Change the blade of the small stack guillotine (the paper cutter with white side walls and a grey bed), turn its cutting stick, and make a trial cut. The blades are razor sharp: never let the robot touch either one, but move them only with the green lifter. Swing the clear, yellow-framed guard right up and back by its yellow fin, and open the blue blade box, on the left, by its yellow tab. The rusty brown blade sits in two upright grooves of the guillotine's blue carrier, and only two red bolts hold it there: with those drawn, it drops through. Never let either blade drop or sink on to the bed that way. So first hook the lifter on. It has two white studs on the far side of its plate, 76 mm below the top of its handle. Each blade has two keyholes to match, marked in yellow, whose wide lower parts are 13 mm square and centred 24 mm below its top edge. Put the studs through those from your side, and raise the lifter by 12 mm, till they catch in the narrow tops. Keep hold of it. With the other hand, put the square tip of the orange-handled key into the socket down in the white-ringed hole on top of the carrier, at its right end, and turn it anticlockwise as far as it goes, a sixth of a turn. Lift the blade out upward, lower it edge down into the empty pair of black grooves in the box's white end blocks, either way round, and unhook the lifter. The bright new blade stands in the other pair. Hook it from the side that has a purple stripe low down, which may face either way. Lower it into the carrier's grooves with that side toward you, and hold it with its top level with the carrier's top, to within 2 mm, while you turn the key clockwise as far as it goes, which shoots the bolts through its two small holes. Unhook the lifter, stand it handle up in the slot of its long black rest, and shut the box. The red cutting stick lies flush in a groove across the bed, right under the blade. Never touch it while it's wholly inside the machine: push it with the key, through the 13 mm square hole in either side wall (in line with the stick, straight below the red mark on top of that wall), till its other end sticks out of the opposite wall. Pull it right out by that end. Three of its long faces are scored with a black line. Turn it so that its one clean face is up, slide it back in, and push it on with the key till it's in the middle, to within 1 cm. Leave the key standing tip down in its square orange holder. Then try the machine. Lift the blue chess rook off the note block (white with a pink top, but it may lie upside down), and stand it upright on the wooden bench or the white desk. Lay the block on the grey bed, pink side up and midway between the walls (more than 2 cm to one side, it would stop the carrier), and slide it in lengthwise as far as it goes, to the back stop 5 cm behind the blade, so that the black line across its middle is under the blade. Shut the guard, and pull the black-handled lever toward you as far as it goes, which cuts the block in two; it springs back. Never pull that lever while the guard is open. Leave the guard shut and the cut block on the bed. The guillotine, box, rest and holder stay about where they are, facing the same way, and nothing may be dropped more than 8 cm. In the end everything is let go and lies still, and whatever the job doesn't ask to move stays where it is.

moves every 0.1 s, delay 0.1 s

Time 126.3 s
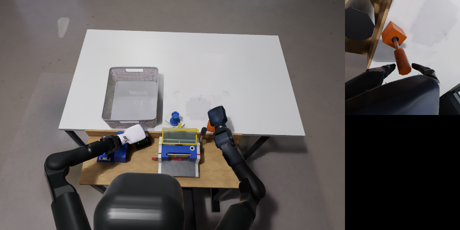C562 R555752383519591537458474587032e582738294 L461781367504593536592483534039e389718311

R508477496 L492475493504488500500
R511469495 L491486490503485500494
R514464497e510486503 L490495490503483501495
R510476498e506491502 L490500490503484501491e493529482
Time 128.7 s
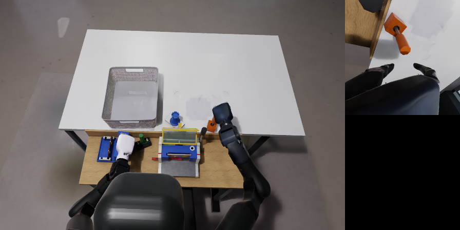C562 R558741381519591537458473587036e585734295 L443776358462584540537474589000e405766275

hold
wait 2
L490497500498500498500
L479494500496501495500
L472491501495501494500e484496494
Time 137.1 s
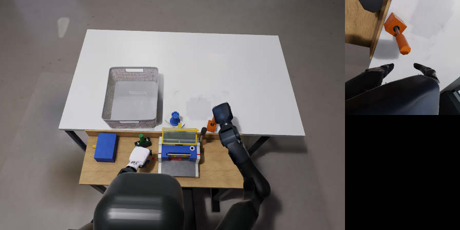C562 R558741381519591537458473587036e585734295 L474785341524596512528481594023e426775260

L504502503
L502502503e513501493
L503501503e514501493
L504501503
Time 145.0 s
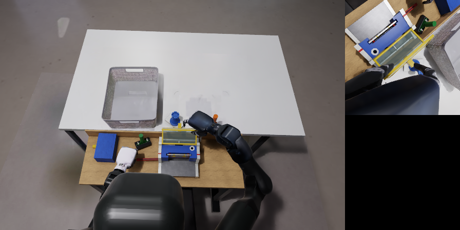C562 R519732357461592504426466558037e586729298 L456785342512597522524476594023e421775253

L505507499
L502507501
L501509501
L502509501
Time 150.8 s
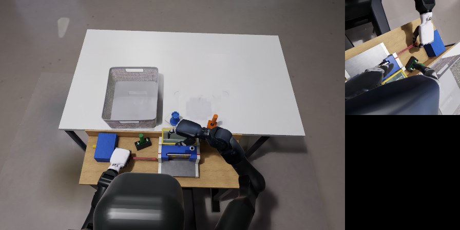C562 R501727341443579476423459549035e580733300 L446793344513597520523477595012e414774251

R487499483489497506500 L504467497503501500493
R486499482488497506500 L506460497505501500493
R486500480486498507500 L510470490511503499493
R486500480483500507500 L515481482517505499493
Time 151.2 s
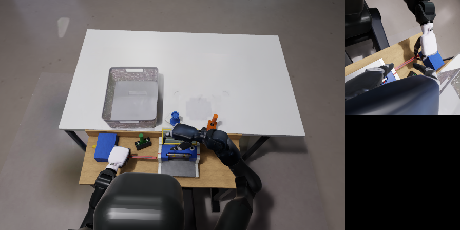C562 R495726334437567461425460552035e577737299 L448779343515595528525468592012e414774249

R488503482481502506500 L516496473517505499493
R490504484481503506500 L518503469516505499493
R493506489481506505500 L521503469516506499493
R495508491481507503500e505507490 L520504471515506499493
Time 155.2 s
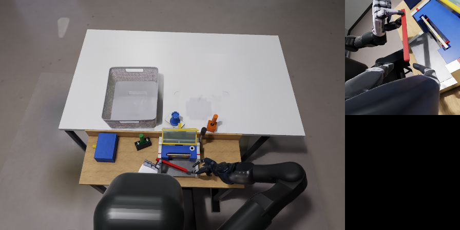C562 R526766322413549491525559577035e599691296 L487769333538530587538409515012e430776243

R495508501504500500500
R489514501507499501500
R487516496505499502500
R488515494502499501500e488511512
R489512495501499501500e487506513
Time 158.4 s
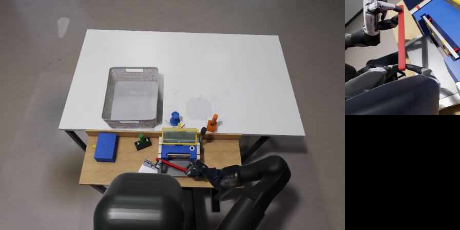C562 R517774322413548495524551583011e591699304 L487769333538530587538409515013e430776243

hold
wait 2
L500500500500500500513
L500500500501500500513
L500500500500500500508
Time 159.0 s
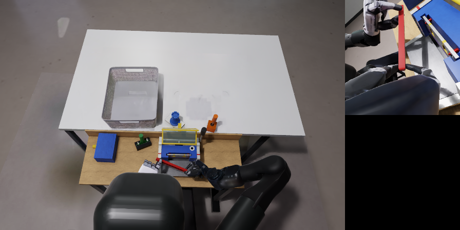C562 R517774322413548495524551583011e591699304 L487769333538530587538409514021e430776243

hold
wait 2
L496497490
L492494480
R514502497502499500494 L490495476
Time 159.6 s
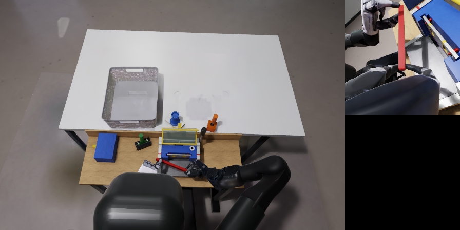C562 R517774322413548495524551583011e592699304 L486768332538529588537408514024e429776241

R529504495503498499494 L491497478
R540507495503499497494 L492498481
R544507497503500497494 L496499489
R544506498504500498494 L498502495
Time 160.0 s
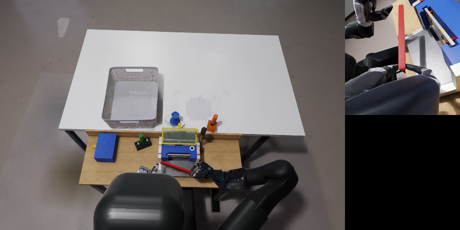C562 R525775320413549492519547586011e597698299 L482766325538529588537408514024e426776234

R544506498504500497494
R545507498503500497494
R544506499504499497494
R544507500504499497494
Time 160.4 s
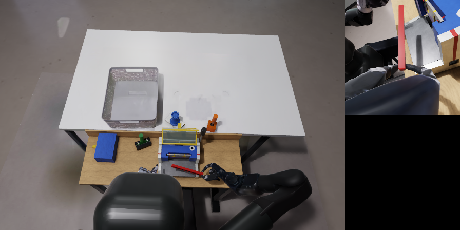C562 R539778318415552492517542589011e604695290 L482766324538529588538408514024e426775233

R544507501504499497494
R544508503505499496494
R543508504505499496494e513501477
R541509507504498496494e511504479
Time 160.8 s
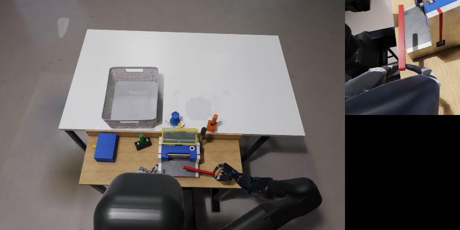C562 R554780319417555492514534593011e608693283 L482766324538529588538409514024e426775233

R542511508504498496494
R541513508504498496494
R536511515505497496494
R532510521506496496494
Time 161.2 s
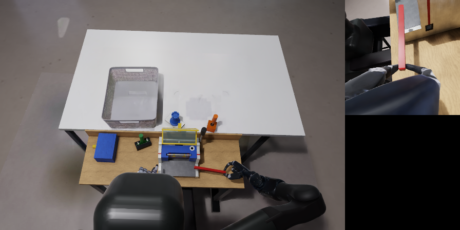C562 R568783323420559492511528595011e611695278 L482766324538529588538409514024e426775233

R529510523506496496494e501519496
R523511526506495497494e499524497
R524516520504497497494
R518518511501498497494
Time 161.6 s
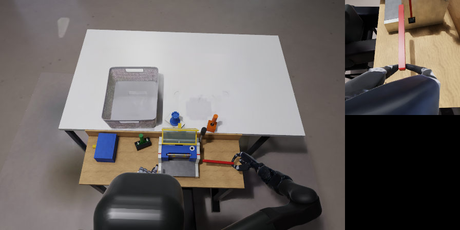C562 R579784334423564495507517598011e611701278 L482766324538529588538409514024e426775233

R508514514502497498494
R504511517503496499494e494525502
R503510516503497499494e495525499
R500517502
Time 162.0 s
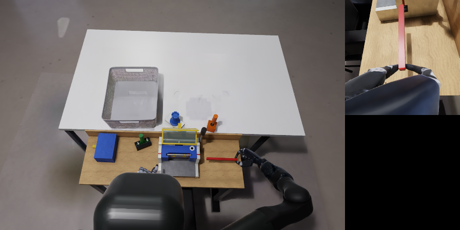C562 R584787343426567496503510599011e608709279 L482766324538529588538409514024e426775233

R496521493497500499494
R492515497
R492510499e499515494
R493508500e500515492
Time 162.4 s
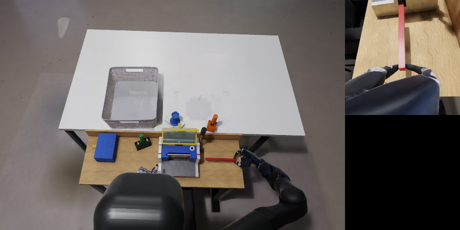C562 R583792343426568495503511599011e607713279 L482766324538529588538409514024e426775233

R495510494
R494512491
R492507496
R494503499
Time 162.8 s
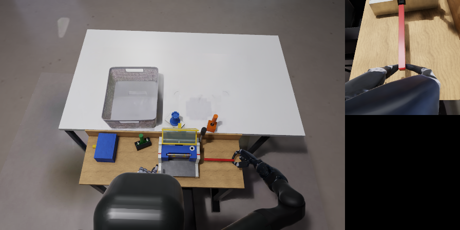C562 R582795341426567494504513599011e607716277 L482766324538529588538409514024e426775233

R497502500e500507495
Re500507494
R499504496
R500506494
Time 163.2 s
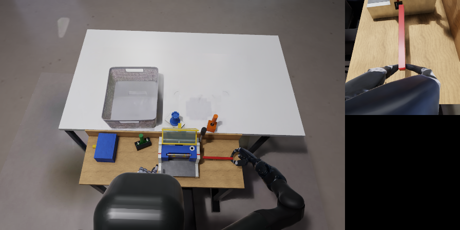C562 R580794343426567495504511599011e607718277 L482766324538529588538409514024e426775233

R499503497
hold
hold
hold
R496501500500499499494
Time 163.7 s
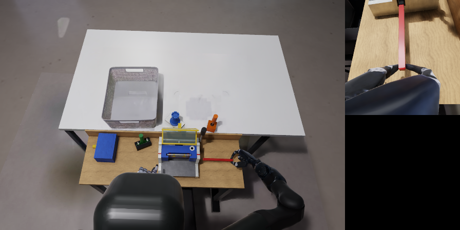C562 R580795342426567494504512599011e607718276 L482766324538529588538409514024e426775233

R493503500
R494502500
R494502501501500499494
R494501501e500506495
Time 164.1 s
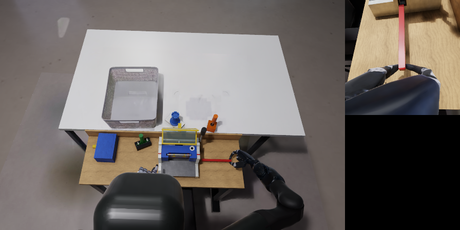C562 R579796341427568493503513599011e607719276 L482766324538529588538409514024e426775233

R493500500e500507494
R493503496
R494505495
R494502498
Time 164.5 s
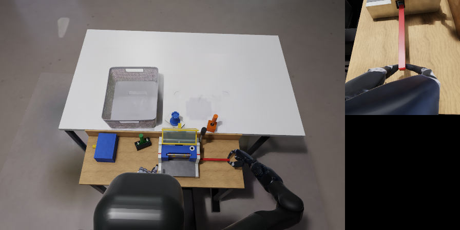C562 R576796342427569494503512599011e607720275 L482766324538529588538409514024e426775233

R497500500
hold
hold
hold
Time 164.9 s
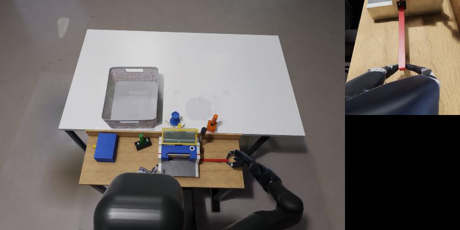C562 R575796342427568494503512599011e607720275 L482766324538529588538409514024e426775233

R497500501
R494500501
R491500500
R491500500
R494500499
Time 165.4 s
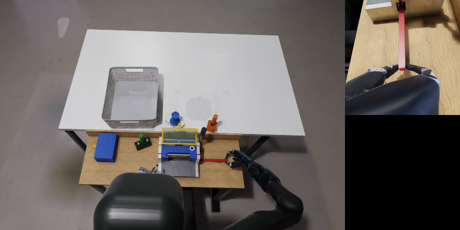C562 R573796342428569494503512599011e607720275 L482766324538529588538409514024e426775233

R493500500
R490500500e499506497
R491500500e499507497
R495501498
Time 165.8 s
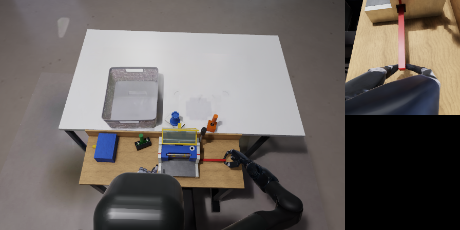C562 R571796342428569494503512599011e607721275 L482766324538529588538409514024e426775233

R498501499
hold
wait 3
R492500500
R484500500
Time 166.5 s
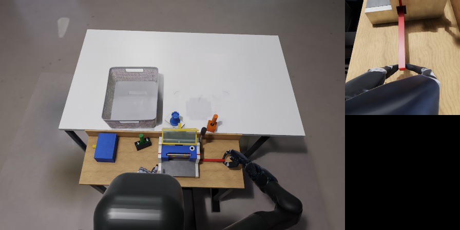C562 R570796342428569494503512599011e607722275 L482766324538529588538409514024e426775233

R477499500
R475499500
R473499500
R470499500
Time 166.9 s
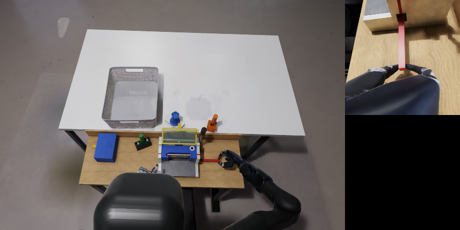C562 R562797342428569494504513599011e606723276 L482766324538529588538409514024e426775233

R468499500
R468499500
R468499500
R468499500
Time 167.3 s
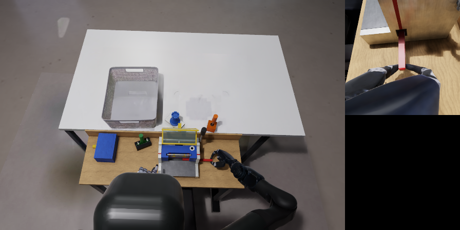C562 R551797342428569494504512599011e603725278 L482766324538529588538409514024e426775233

R472500500
R475499500
R481499500
R484500500
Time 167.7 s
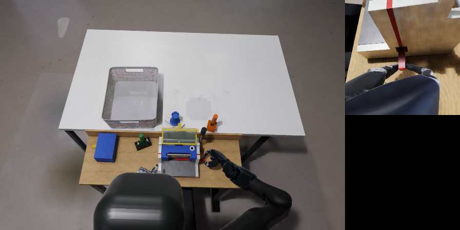C562 R543797342428569494503512599011e601727280 L482766324538529588538409514024e426775233

R491500500
R495500500e498496506
R499500500500499500514e499495505
R500499501501499499511
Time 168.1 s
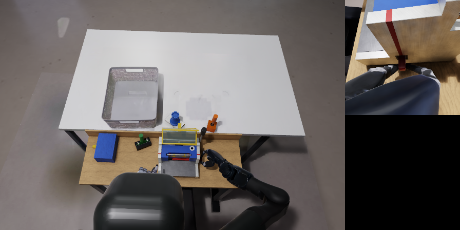C562 R540797342427568494503512599011e600728282 L482766324538529588538409514025e426775233

R501499501501500500506
hold
hold
hold
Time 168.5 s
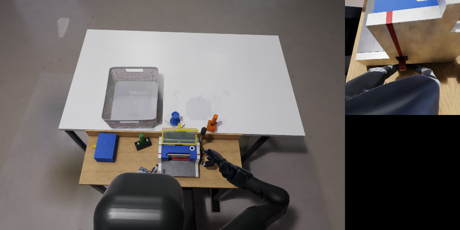C562 R539796342427568493502512599013e600727283 L482766324538529588538409514025e426775233

R500499500500500500510
R500500500500500500510
R500500500500500500506
hold
hold
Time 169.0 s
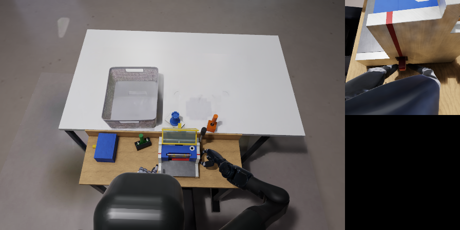C562 R539796342427568493502512599019e600727282 L482766324538529588538409514025e426775233

hold
R511489501
R522478503500499500500
R523466507505493497505
R519458512509489494505
R512454514512486493505e510461506
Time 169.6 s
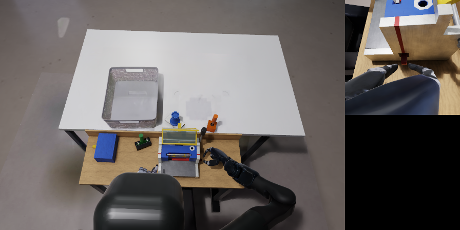C562 R544787343430570490494508599020e604719282 L482766324538529588538409514025e426775233

R509455515512485493500
R509455517513486491505
R509455519514487491505
R509459517514488490505
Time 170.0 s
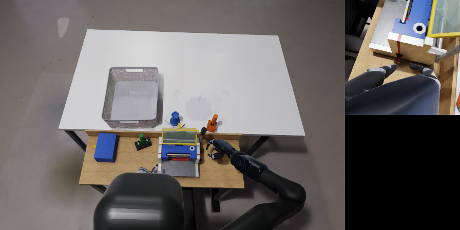C562 R547774347439578488476496597023e606709284 L482766324538529588538409514025e426775233

R510462518514490489500
R509464519514491488505
R508465520514492487505
R506468521514494487506
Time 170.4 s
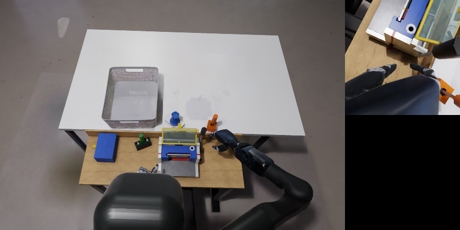C562 R550761353454588496460484590025e607700285 L482766324538529588538409514025e426775233

R505470523514495486505
R504473524514497486506
R501474524515499486505
R499477524515501486506
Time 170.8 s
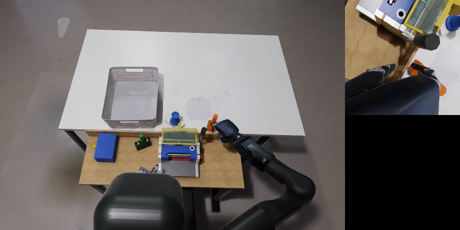C562 R553751362472595511451476584029e606694287 L482766324538529588538409514025e426775233

R497480523514502487505
R494484520512503489505e491504512
R493487517510504490500e493526507
R493492513508505492505
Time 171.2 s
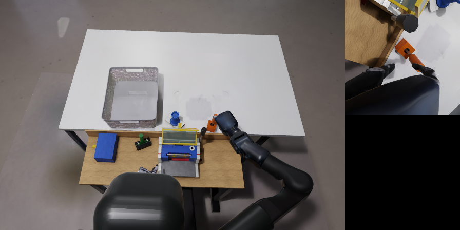C562 R555739373495594535450468580032e603697290 L482766324538529588538409514025e426775233

R496506507505506493500
R497519503503509493505
R494516504504510493505e475563505
R488520501502506498505
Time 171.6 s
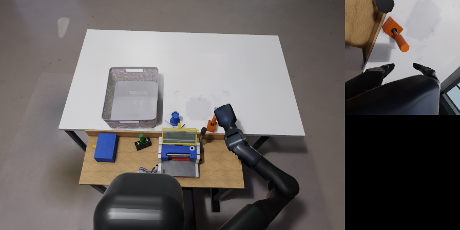C562 R558734379514587547456463582035e599713292 L482766324538529588538409514025e426775233

R485525498499501501500
R492521498499501500500
R498512501501502499500e488525497
R499511501501503500500e487527497
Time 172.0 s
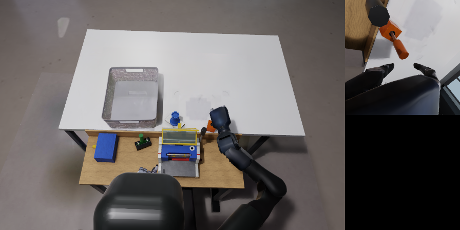C562 R555739379516586548456462582036e595723292 L482766324538529588538409514025e426775233

R496517499499502500500
R495517498
R498508499e492514498
R500502500e494511498
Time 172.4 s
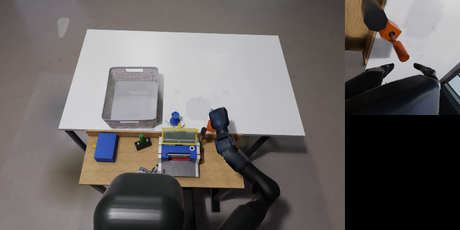C562 R554742379518585549458462582036e592730292 L482766324538529588538409514025e426775233

R498505498
R498506498
R500503499
hold
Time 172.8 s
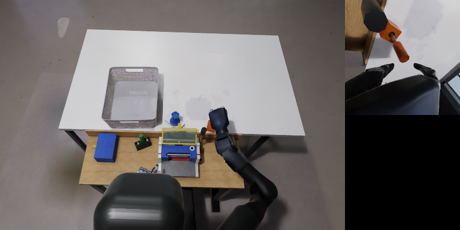C562 R554743379517586549458462582036e590732291 L482766324538529588538409514025e426775233

hold
hold
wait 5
R500507504501503500500
R501514508502505500500
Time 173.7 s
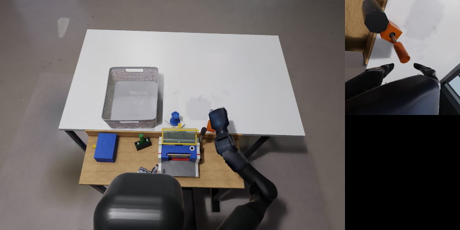C562 R555743380519585549459461583036e589734291 L482766324538529588538409514025e426775233

R498518507502504500500e481525498
R496517505501503500500e479527496
R493517502
R492517501
